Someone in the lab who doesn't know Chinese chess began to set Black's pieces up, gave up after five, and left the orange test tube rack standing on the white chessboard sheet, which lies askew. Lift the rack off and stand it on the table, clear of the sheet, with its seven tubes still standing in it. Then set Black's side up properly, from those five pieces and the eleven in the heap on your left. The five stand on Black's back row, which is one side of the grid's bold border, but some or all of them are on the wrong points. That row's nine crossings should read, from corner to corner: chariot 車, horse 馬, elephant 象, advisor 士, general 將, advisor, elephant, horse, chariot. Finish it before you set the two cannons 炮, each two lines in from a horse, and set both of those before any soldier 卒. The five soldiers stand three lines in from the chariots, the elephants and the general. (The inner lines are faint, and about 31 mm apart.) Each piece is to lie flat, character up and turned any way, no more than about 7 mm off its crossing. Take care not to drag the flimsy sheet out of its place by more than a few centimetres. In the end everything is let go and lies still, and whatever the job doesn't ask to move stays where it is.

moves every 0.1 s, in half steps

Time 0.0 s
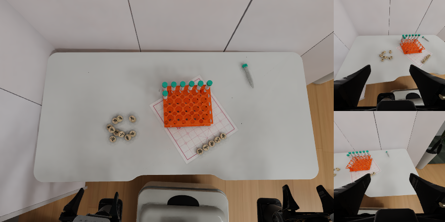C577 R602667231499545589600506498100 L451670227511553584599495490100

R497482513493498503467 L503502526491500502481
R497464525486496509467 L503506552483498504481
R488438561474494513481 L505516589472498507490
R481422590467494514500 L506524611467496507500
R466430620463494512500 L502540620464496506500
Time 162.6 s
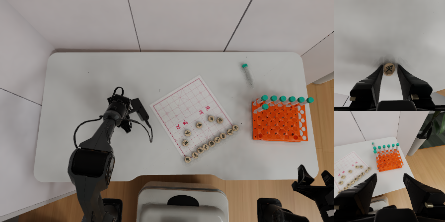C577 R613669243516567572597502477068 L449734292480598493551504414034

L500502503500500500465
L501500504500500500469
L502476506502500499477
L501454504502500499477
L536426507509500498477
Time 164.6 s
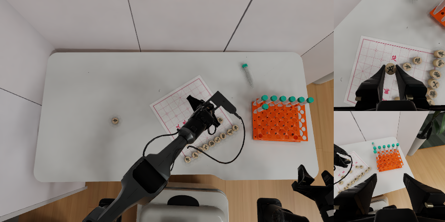C577 R613669243516567572597502477068 L542722303522590537572511431024

L641512502499492470490
L607516495496494480490
L561512489495498491490
L530504489
L511496491
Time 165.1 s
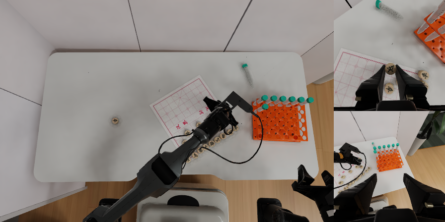C577 R613669243516567572597502477068 L562726305532586539575502433024

L508492491
L508492491
L508494491
L506494492
L505494496
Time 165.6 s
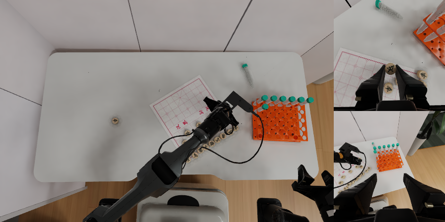C577 R613669243516567572597502477068 L562726304532587538575501434024

L503496497
L502496499
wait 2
L505506491
L512514483
L510528484
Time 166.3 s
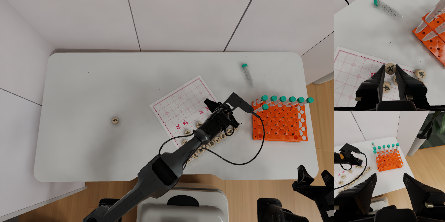C577 R613669243516567572597502477068 L563726303532587537575500434024

L508536494
L504538502
L501540507
L498532507
L497520505
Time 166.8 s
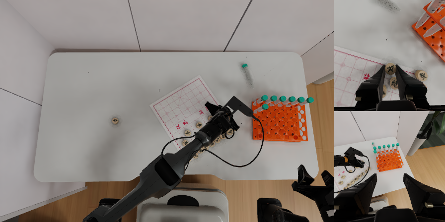C577 R613669243516567572597502477068 L565732300533587536575499434024

L498510507503500500504
L499506508
L498506507
L498506507
L498506507
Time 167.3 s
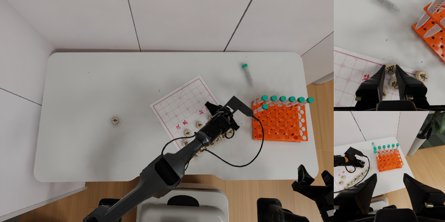C577 R613669243516567572597502477068 L565732301533587537575499434024

L497506505503500500514
L497504503501500502511
L497486503501500502505
L498466501
L484450500501502504509
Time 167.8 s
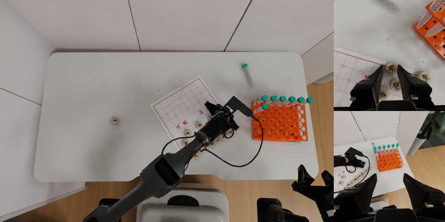C577 R613669243516567572597502477068 L564732301533587538575500434035

L469436500501506507510
L421444498503514516506
L374462494502520524500
L342482492500526531500
L334490493501532533500
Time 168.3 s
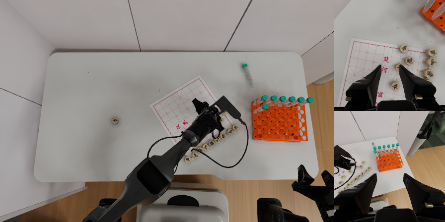C577 R613669243516567572597502477068 L547724300525590535567510427044

L336490492498536533500
L339490489495538532500
L339490486491538530500
L337492483488538530500
L334494480484538528500
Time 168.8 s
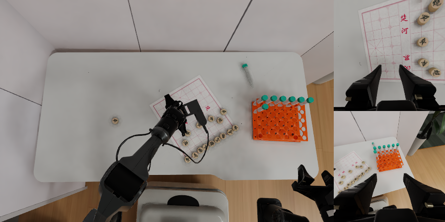C577 R613669243516567572597502477068 L509722298511596526540520410044

L333496476480538526500
L333496476476534522500
L334498473474532519500
L335500472474526513500
L337500470475522510500
